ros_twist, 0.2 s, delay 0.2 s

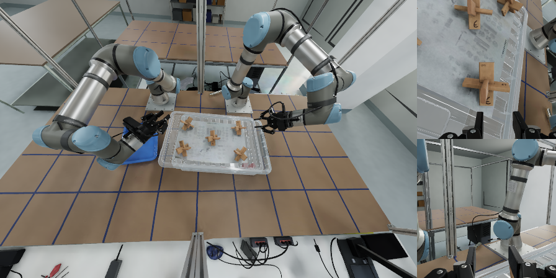R 463 -179 347, -82 57 -2, 57 82 1, 42. L 461 329 293, -36 -64 -68, -78 -19 59, 38. Camera 870 7 819, -49 7 -87, 2 100 6

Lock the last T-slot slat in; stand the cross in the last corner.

right_twist: {linear: {x: 0.000, y: 0.000, z: 0.000}, angular: {x: 0.00, y: 0.00, z: 0.00}}
right_gripper: {position: 0.043}
left_twist: {linear: {x: 0.000, y: -0.001, z: -0.002}, angular: {x: 0.00, y: 0.00, z: 0.00}}
left_gripper: {position: 0.039}
